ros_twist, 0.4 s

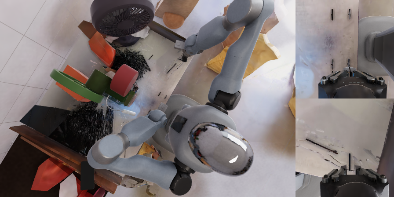R 226 -400 26, -1 0 -100, 23 -97 0, 20. L 192 32 27, 0 0 -100, -100 -1 0, 3. Camera 272 3 1272, 2 -4 -100, -86 -51 0

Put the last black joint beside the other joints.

right_twist: {linear: {x: -0.001, y: 0.001, z: -0.032}, angular: {x: 0.00, y: 0.00, z: 0.00}}
right_gripper: {position: 0.019}
left_twist: {linear: {x: 0.000, y: 0.002, z: -0.025}, angular: {x: 0.00, y: 0.00, z: 0.00}}
left_gripper: {position: 0.000}
